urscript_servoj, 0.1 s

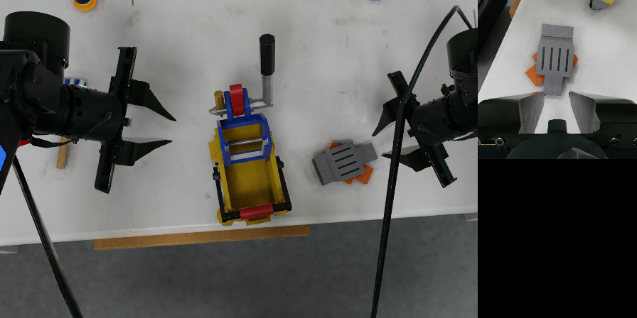R joints -2 139 104 -57 -24 62, 449 -192 65, -1 41 -91, 90 40 17, 32. L joints -1 127 104 -61 40 -74, 445 123 173, 6 -65 -75, -94 22 -27, 26. Camera 261 33 759, 24 -1 -97, -2 -100 0
servoj([-0.0300, 2.4220, 1.8166, -0.9958, -0.4188, 1.0738]) # right
rq_move(159) # right
servoj([-0.0145, 2.2207, 1.8123, -1.0652, 0.6985, -1.2984]) # left
rq_move(177) # left

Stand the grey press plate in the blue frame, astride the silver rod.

servoj([-0.0287, 2.4873, 1.8419, -1.0061, -0.4423, 1.1424]) # right
rq_move(157) # right
servoj([-0.0109, 2.0633, 1.6217, -0.9435, 0.5442, -1.0239]) # left
rq_move(174) # left
